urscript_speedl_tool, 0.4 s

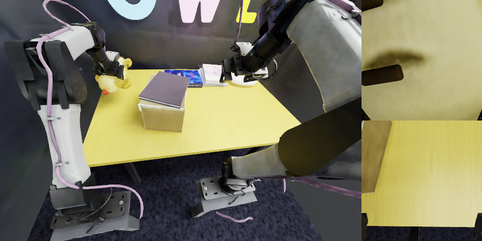R 213 232 415, -8 88 48, 98 -1 18, 90. L -314 372 603, -1 89 45, 100 4 -6, 81. Camera 549, 6 75 66, 100 -8 0

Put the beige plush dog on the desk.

speedl(in_tool([0.032, -0.001, 0.006, -0.04, 0.21, -0.20]), a=5) # right
rq_move(119) # right
speedl(in_tool([-0.010, -0.049, 0.111, 0.00, -0.01, 0.00]), a=5) # left
rq_move(138) # left
